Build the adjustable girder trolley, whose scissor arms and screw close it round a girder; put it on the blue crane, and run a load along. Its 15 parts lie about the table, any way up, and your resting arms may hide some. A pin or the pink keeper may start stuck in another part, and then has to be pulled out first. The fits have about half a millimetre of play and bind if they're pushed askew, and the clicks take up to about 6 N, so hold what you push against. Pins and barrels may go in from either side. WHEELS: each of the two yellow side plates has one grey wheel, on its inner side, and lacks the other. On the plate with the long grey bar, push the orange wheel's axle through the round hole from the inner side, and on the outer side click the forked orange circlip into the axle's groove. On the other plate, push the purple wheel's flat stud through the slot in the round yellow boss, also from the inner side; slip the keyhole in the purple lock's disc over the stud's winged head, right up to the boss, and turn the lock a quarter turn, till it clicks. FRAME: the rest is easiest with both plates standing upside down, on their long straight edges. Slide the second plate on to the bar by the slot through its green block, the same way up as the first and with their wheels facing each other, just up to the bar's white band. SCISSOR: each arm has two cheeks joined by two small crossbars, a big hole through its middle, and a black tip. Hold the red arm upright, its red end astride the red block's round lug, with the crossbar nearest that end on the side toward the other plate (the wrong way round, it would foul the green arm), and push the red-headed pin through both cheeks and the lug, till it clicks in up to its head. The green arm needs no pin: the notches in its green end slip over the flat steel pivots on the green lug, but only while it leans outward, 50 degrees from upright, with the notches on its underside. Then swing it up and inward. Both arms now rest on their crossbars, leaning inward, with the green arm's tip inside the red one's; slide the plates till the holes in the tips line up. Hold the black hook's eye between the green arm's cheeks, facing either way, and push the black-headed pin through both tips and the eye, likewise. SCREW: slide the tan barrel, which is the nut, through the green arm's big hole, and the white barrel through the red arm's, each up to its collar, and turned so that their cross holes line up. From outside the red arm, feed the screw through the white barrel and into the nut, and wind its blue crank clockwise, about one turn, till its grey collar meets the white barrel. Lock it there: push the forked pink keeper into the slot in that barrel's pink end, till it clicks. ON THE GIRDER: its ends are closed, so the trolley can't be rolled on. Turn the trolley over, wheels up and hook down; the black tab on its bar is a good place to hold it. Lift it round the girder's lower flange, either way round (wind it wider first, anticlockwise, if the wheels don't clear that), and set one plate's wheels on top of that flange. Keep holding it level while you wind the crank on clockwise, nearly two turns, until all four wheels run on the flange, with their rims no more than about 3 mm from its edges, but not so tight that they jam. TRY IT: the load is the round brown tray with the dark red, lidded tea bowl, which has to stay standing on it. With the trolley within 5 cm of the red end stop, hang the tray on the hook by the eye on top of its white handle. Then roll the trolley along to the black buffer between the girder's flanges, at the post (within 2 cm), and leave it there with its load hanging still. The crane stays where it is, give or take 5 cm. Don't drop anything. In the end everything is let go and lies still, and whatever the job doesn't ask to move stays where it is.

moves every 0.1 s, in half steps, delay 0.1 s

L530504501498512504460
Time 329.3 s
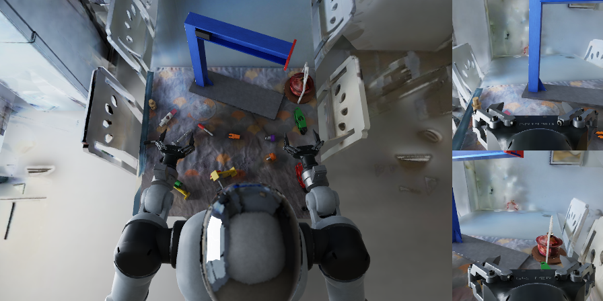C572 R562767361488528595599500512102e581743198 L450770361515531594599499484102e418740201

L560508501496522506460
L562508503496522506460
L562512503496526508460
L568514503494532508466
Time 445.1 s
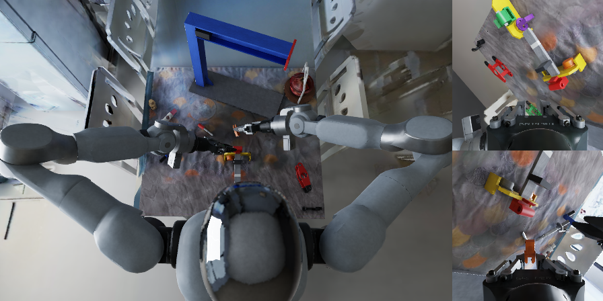C572 R501777363425563522435436459019e623678310 L502767340578561512443561556026e376664302

R502486492487528523490e530534461 L500490506487472481500
R502486494487528523490 L500492504485472481500
R502486490487526521490 L500490504485474481500
R502486492487528521490 L498490504485474481500
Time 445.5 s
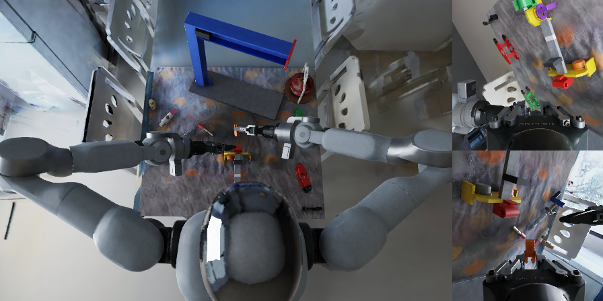C572 R502774362421552532440423479019e628683303 L502764342582551524443574537026e371670296

R502486492487528523490 L498490506485472481500
R502488490487526523490 L498490504487472481500
R504488492487526521490 L500490504487474481500
R502486492487528521490 L500492504485474481500
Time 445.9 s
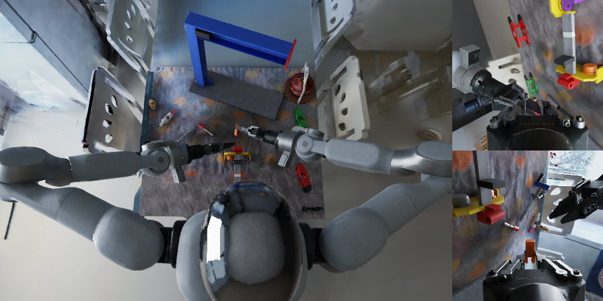C572 R503770362421543544451413498019e632688297 L501762343583542536449585517026e369674292

R500486492487528523490 L498492504485472481500
R499488488487526523490e509534472 L498492502485472481500e495528488
R502488490487526521490e507534474 L500492502485474481500e496528492
R502486490487528521490 L500490506487474481500
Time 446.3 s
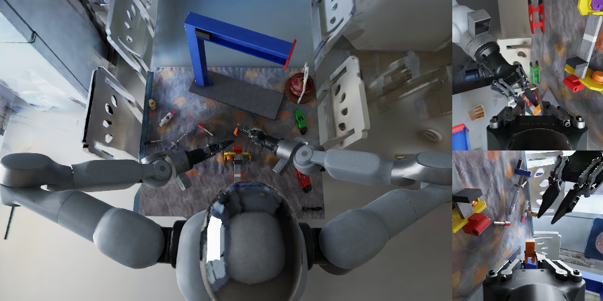C572 R503767361426536557467407515019e633693292 L500761345580535549461592498026e368679290

R502486490489528523490 L498492506487472481500
R501488488487526523490 L500492502485474481500
R502490490487524521490 L502494502485476483500
R498492492493514512490 L504494502491486488500
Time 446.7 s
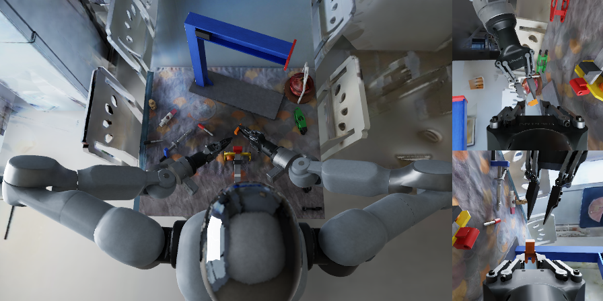C572 R505764360434530568486405528019e634699289 L499759347573530562476595481026e369684291

R498494490493514512490 L504494500493486488500e502528498
R502488494491522516490e495538480 L498494506489478486500e504536498
R498492490493516512490e497536480 L502498500491484488500
R496496492496506506490 L502494504491484486500
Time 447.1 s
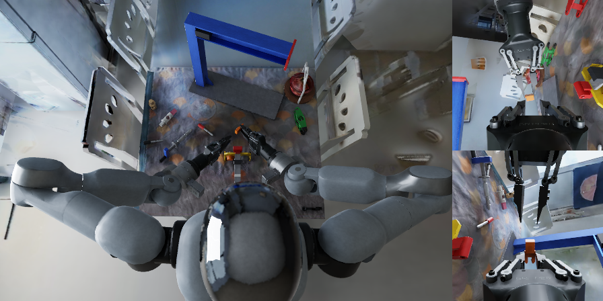C572 R505762360440528575500406534019e633704287 L499758348567528569488595473026e370690291

L496496510487476483500
L502494504493486488500
L506498496
hold
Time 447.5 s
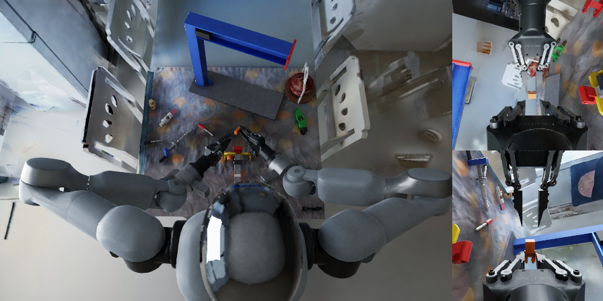C572 R505762359441528576502406535019e633706286 L498758349561527575500594466026e372695293

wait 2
L511504512500498502500
L517506519
L517506517
L511508516
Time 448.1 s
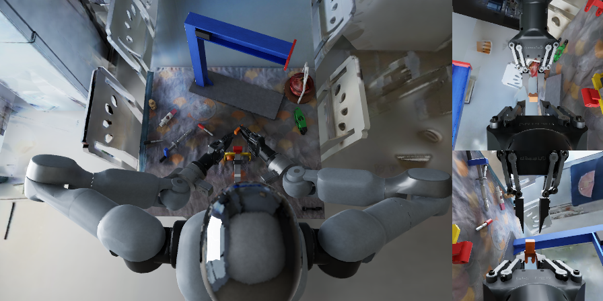C572 R505762359441528576502407535019e633706286 L501758351560527575500594466026e373696296

L509508514
L507508514
L507508512
L507506512e504516500
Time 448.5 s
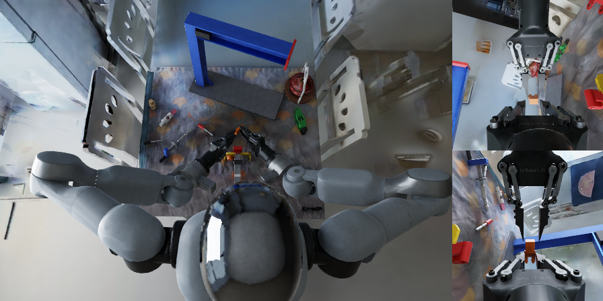C572 R505762359441528576502407535019e633706286 L503759353560527575500594466026e375698298

L507506512e504516500
L502504510500498500475
L502504504500500500475
L500502502500500500485
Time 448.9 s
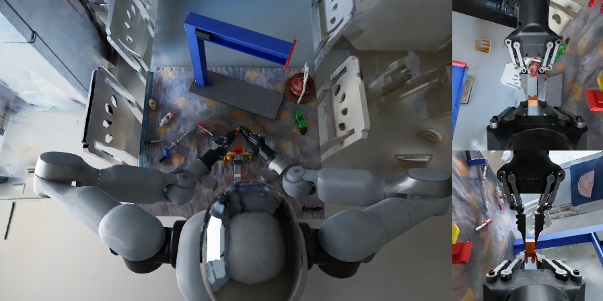C572 R505762359441527576502406535019e633706286 L504760355560527575500594466016e376700299

L500500502500500500487
L500500502500500500487
L500500502500500500487
L500500502
L500500500
L498500500
hold
R500502500500500500514
R500502500500500500511
R500500500500500500508
